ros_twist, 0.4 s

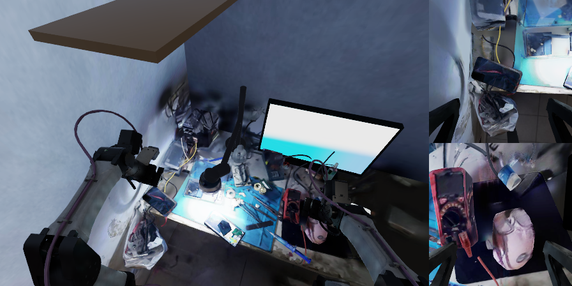R 267 -368 119, 43 -17 -89, -39 -92 -1, 89. L 343 275 240, 39 -11 -91, -26 -96 0, 90. Camera -95 20 879, 69 2 -72, 2 -100 -1

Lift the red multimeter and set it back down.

right_twist: {linear: {x: 0.192, y: 0.097, z: -0.014}, angular: {x: 0.23, y: 0.84, z: 0.40}}
right_gripper: {position: 0.090}
left_twist: {linear: {x: 0.000, y: 0.000, z: 0.000}, angular: {x: 0.00, y: 0.00, z: 0.00}}
left_gripper: {position: 0.090}
